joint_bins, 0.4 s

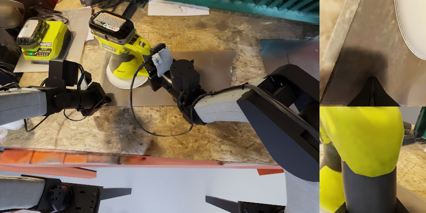R joints 42 127 63 55 -1 -3, 426 93 102, 72 68 -15, 69 -72 4, 30. L joints -1 90 36 -8 18 -42, 319 240 16, 44 -32 -84, 46 -72 52, 0. Camera 58 3 559, 42 8 -91, 9 -99 -4

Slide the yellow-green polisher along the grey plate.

131 126 125 130 132 129 52 128 128 128 128 128 128 0
